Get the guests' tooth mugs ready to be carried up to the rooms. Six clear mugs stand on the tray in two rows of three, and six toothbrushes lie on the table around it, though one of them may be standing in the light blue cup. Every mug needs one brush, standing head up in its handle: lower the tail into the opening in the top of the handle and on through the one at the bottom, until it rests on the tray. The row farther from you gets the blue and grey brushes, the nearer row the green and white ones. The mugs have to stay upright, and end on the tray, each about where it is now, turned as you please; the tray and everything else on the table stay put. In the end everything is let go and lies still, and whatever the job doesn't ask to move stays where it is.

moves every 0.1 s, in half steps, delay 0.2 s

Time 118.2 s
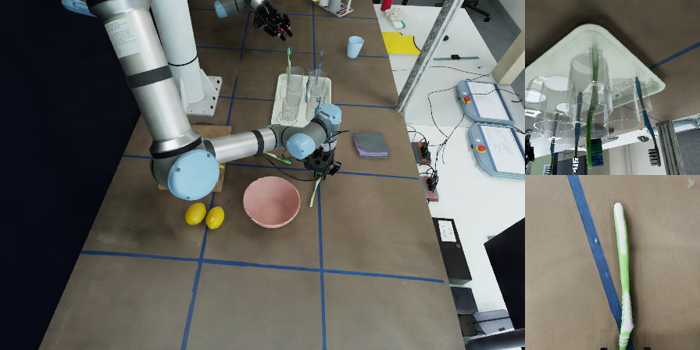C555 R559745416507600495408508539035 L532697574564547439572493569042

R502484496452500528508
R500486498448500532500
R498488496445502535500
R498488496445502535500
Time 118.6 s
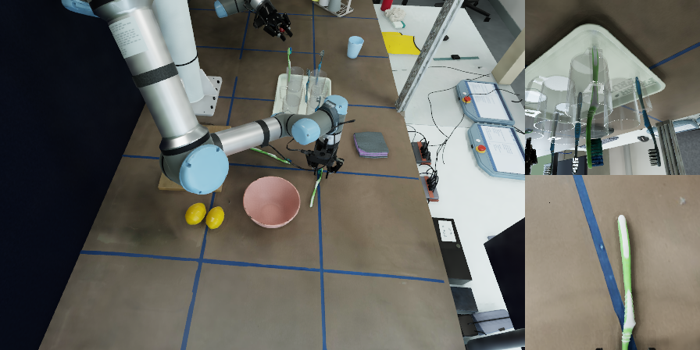C555 R560743416498598479408506538043 L532697574564547439572493569042

R498488496443502535500
R498490498456500526500
R498492498469500519500
R498494500483500511500
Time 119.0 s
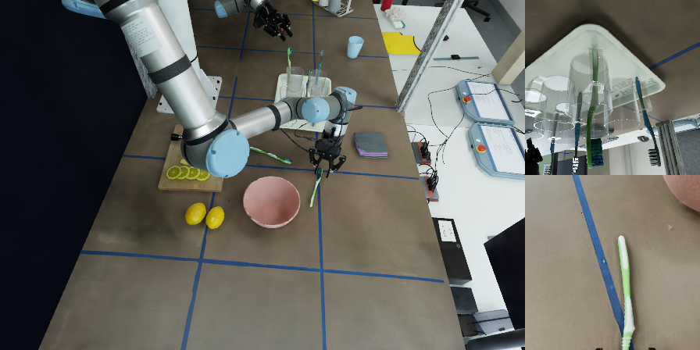C555 R560742416484589457407502538043 L532697574564547439572493569042

R498498500492500505500
hold
hold
hold
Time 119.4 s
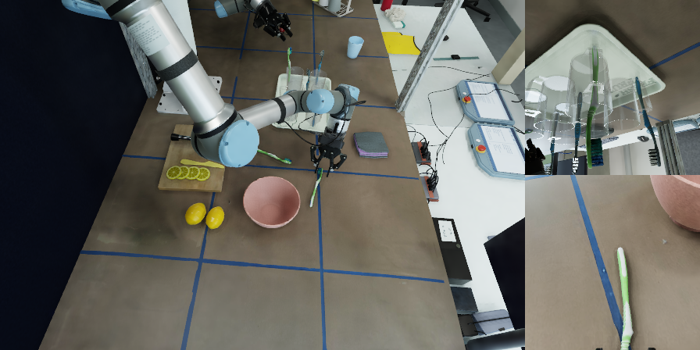C555 R560741416480585451407500538043 L532697574564547439572493569042

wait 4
R502502500500500500492
R500504498500500500492
R500506498500500502492
R500506500
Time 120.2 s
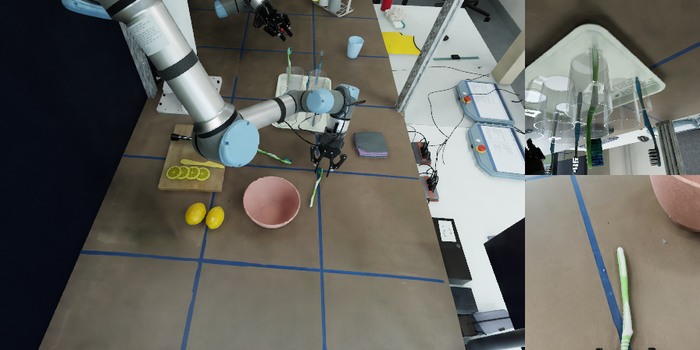C555 R560741416480585451407500538043 L532697574564547439572493569042

R500508500
R500508502
R500508502
R500508502
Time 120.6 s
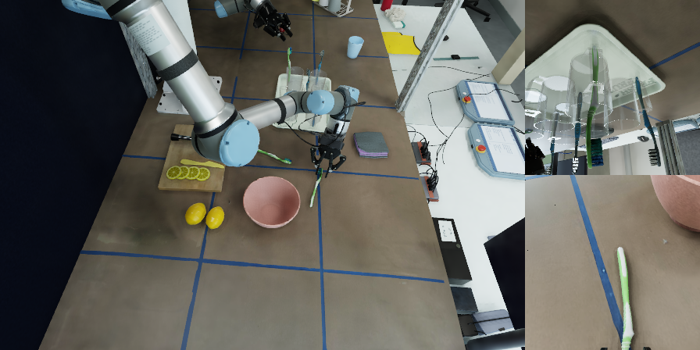C555 R560742415480585451407500538034 L532697574564547439572493569042

R500508504
R500508504
R500508504
R502508504
